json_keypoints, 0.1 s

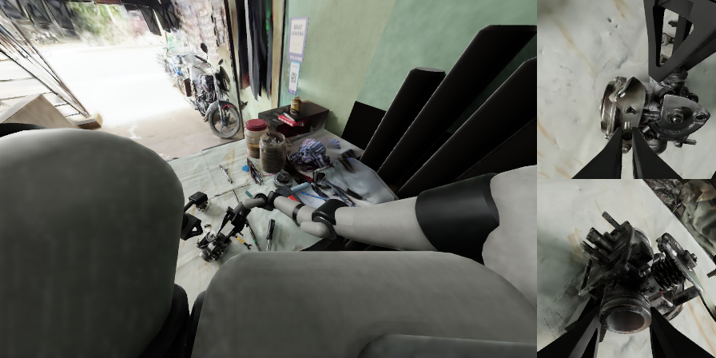R 314 226 56, -65 61 -45, 34 76 55, 35. L 298 297 113, 14 -28 -95, -48 -86 18, 7. Base. Camera 63 58 617, 70 -1 -72, 0 -100 1
{"right": {"points": [391.3, 152.2, 110.8, 304.5, 204.9, 41.1, 323.2, 247.1, 71.7]}, "left": {"points": [281.1, 329.7, 227.1, 291.4, 285.1, 115.4, 304.4, 308.1, 110.6]}, "base": [0.0, 0.0, 0.000]}

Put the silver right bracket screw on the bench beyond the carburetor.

{"right": {"points": [391.4, 152.2, 110.8, 306.1, 208.3, 43.5, 321.9, 243.7, 69.2]}, "left": {"points": [281.4, 330.1, 229.2, 293.5, 288.4, 116.9, 303.2, 305.5, 113.4]}}
